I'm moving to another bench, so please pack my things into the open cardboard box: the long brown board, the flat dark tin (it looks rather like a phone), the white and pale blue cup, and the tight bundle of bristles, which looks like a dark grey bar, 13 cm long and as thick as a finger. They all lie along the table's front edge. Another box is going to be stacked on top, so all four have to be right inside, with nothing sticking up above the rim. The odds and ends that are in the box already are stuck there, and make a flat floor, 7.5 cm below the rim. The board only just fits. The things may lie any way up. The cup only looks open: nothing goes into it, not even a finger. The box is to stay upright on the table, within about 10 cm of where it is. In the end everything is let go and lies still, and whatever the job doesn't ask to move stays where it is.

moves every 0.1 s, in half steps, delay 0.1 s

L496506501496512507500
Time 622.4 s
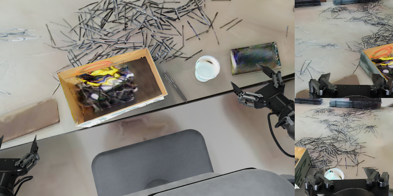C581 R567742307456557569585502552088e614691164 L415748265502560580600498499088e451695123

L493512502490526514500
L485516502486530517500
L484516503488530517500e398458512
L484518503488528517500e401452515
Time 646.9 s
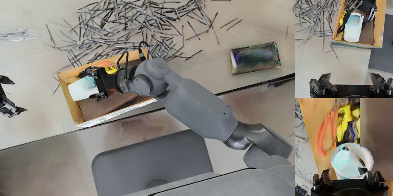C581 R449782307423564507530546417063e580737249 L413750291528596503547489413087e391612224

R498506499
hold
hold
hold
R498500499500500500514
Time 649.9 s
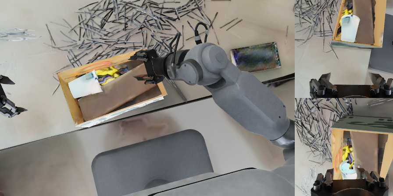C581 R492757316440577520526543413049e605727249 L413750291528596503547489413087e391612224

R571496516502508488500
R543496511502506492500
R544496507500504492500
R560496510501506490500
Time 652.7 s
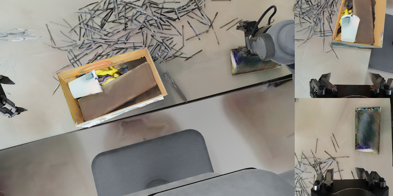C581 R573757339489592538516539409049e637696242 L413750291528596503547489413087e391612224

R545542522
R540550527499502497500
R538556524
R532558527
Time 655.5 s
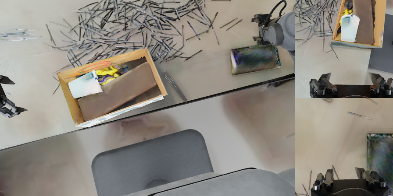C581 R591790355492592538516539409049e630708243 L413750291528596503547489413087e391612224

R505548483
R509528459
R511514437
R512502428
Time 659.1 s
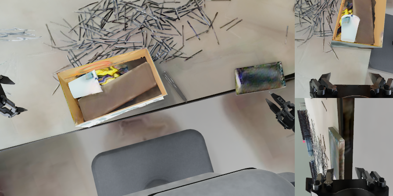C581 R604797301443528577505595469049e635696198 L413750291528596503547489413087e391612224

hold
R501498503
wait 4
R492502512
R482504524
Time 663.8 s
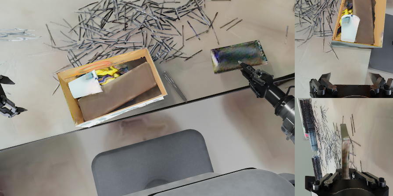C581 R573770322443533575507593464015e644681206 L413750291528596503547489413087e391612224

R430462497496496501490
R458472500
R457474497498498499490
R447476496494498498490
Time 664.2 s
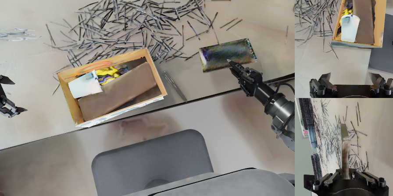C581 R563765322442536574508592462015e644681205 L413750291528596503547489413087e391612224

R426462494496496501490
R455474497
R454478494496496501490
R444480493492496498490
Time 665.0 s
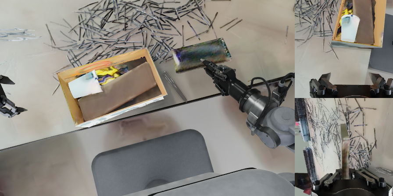C581 R539756319440544567512587453015e643685211 L413750291528596503547489413087e391612224

R426478481488494498490
R427484479487492496490
R426482477486492498490
R427482477486492498490
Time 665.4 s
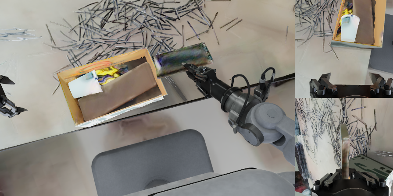C581 R527754316439551561516583446015e641691216 L413750291528596503547489413087e391612224

R426486477486492498490
R426486477486492498490e460570534
R454488486492494500490e471546518
R454488488492496500490
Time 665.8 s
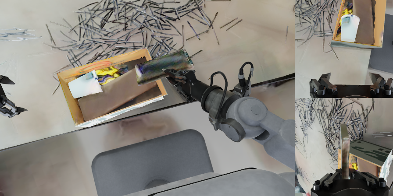C581 R513752312438558552520576438015e635703223 L413750291528596503547489413087e391612224

R443496480487494496490
R426484477486492498490
R457488489492494498490
R456492486492494498490
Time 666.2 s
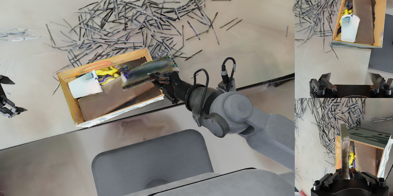C581 R501750308437564544524570432014e626714232 L413750291528596503547489413087e391612224

R444502478487494496490
R437496480488494498490e430558537
R455520488492496498490e442546511
R465544491492496498490
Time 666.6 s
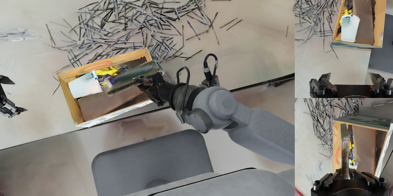C581 R491751304437568537527564428014e617722237 L413750291528596503547489413087e391612224

R483566493495498496490
R496564499
R504560495
R503534497e494506479
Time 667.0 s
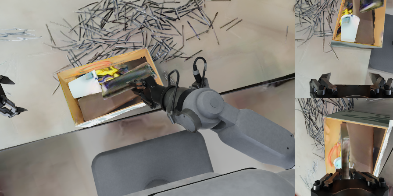C581 R488762303437570535529562427015e613725235 L413750291528596503547489413087e391612224

R503528499e493508481
R501528498
R503532499
R501524498
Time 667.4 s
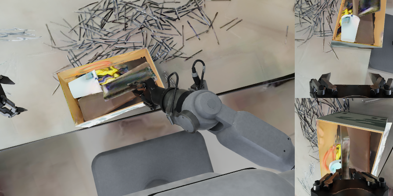C581 R488767303437570535528562427015e613726232 L413750291528596503547489413087e391612224

R503520499
R503518499
R501518496
R501518496
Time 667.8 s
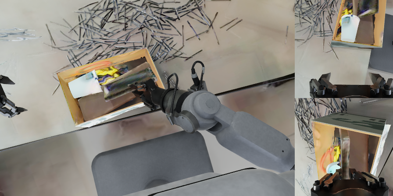C581 R489770304437570535528562427015e613726231 L413750291528596503547489413087e391612224

R501518496
R501512498
R501506498
hold
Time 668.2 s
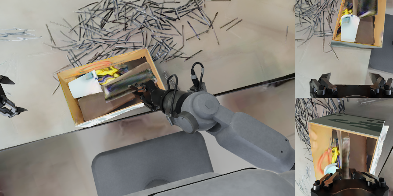C581 R489772303437570534529562427015e613726231 L413750291528596503547489413087e391612224

hold
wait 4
R499502497498500499521
R499502497498500499521
R500500500500500500518
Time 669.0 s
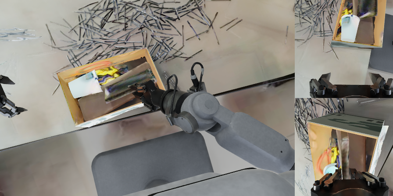C581 R488772303437570534529561427029e612726231 L413750291528596503547489413087e391612224

R502500501500500500506
hold
hold
hold
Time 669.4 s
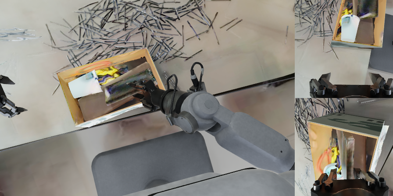C581 R489772303437570534529561427034e613726231 L413750291528596503547489413087e391612224

hold
R509486490
R516470482
R519456479
R519450479
R517432484
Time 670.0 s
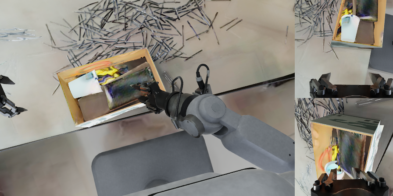C581 R493765300438570534529561427035e617723231 L413750291528596503547489413087e391612224

R514414488500496500500
R520432504508486494505
R529464513514478490505e524476524
R538494520515474486500e528470519
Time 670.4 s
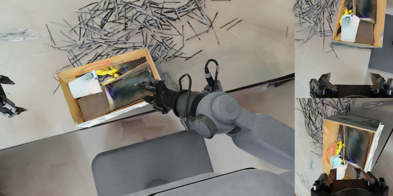C581 R497753299438572531538563432038e622718234 L413750291528596503547489413087e391612224

R540506521515472484500
R543514524516472482500
R543514524516472482500
R543514524515470484500
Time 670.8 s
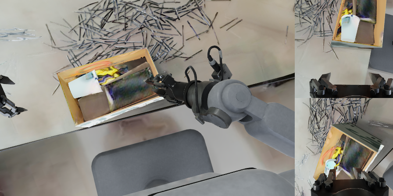C581 R505755303440576526559564450039e628710239 L413750291528596503547489413087e391612224

R542514526515470484500
R544516528516472482500
R542514526516472482500
R543514524515472484500
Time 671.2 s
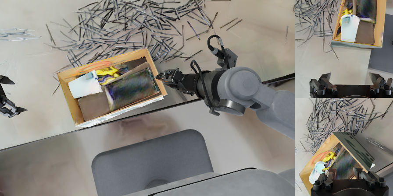C581 R513758307444580522575560473039e633702244 L413750291528596503547489413087e391612224

R543514524515472484500
R540520521516470482500e509478511
R534522519516470482500e507482511
R527530513515472484500
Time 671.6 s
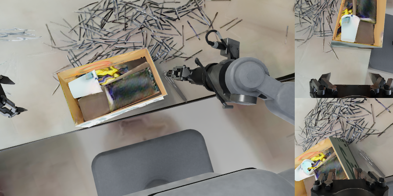C581 R521761310449584520585552498039e636697247 L413750291528596503547489413087e391612224

R522536509515472484500
R515546500516470482500
R509550499515470484500e499490525
R503552490513470485500e497488529
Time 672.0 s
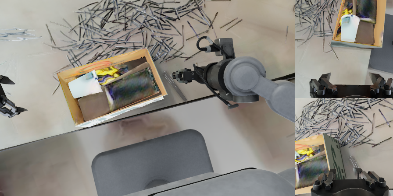C581 R523770310455587520588541523039e636696249 L413750291528596503547489413087e391612224

R509556492514470481500
R501552490514472483500
R499544491510478486500e493496523
R500534494509482490500e497484529
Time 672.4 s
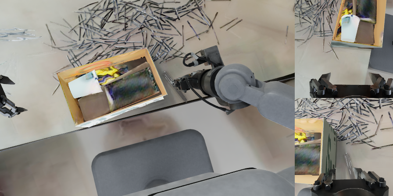C581 R524780308461590520586527544039e634696252 L413750291528596503547489413087e391612224

R504518501506490494500
R503516499504492495500
R502518501506490495500e498486520
R499518496504490495500e498482527
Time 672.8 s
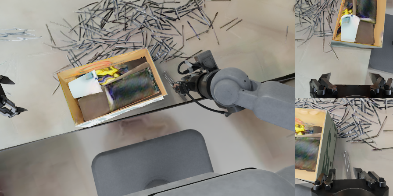C581 R525783308463591521583522551039e634694256 L413750291528596503547489413087e391612224

R504514501504492495500
R502514501506492495500
R503516499504492495500
R499514496503492497500e496484526
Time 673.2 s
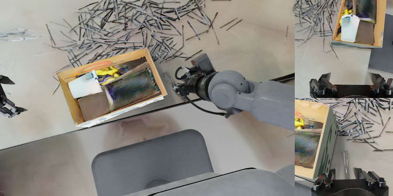C581 R525786308465591522581517556039e634692259 L413750291528596503547489413087e391612224

R499510502e497476530
R503504503
hold
hold
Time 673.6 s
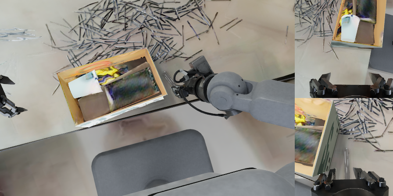C581 R525788308465591522579516559039e633690262 L413750291528596503547489413087e391612224

hold
R501516503
R501530503
R503540499
R501540496e489502515
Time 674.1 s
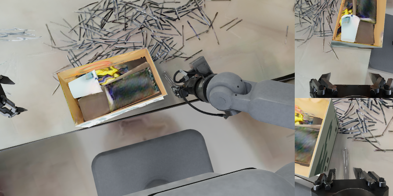C581 R525792308465591522579516559039e632691263 L413750291528596503547489413087e391612224

R503540499499498497500e490500520
R501538503
R501522503500498500461
R500508500500500500461
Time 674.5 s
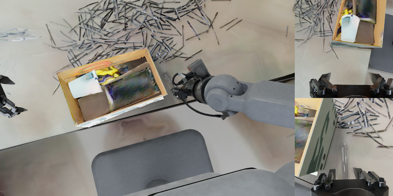C581 R525799308466591521579516560028e631692265 L413750291528596503547489413087e391612224

R502502501500500500473
R500502500500500500487
R500502500500500500486
R500502500500500500486
R500486500
R499470502
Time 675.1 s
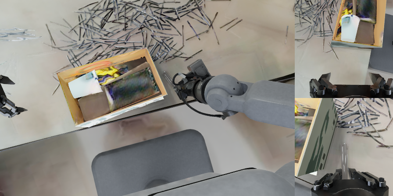C581 R526799308466592521579516559014e631691265 L413750291528596503547489413087e391612224

R494440513
R490418526e509460519
R489442522e505470518
R493478508
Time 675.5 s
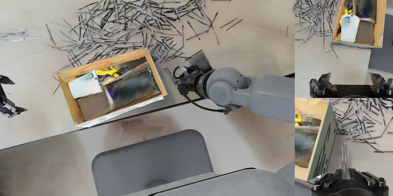C581 R525787312466591522579516559014e632687266 L413750291528596503547489413087e391612224

R499500496
hold
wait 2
R492456504500502500490
R487414508499504502490
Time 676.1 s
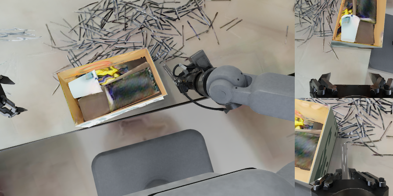C581 R525786311466592521579516559014e632686267 L413750291528596503547489413087e391612224

R476394518503504503490
R476402516501506503490
R460424508499506504490
R448442507501508504490e472496544
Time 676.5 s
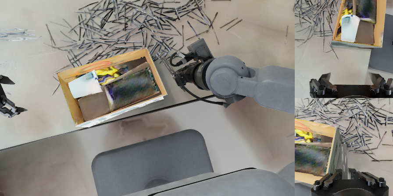C581 R520766313466592522582517554014e631683271 L413750291528596503547489413087e391612224

R432468498499510504490e456510553
R428488495499510504490
R444498493499508504490
R449506495497508501490
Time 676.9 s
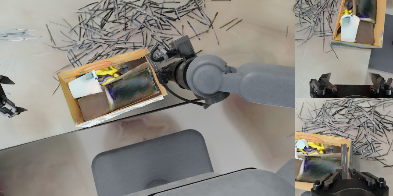C581 R507762312465591523585520548014e622687280 L413750291528596503547489413087e391612224

R437512495497510503490
R431512491497510503490e438532539
R438522491497510501490e437530533
R437528493499510502490
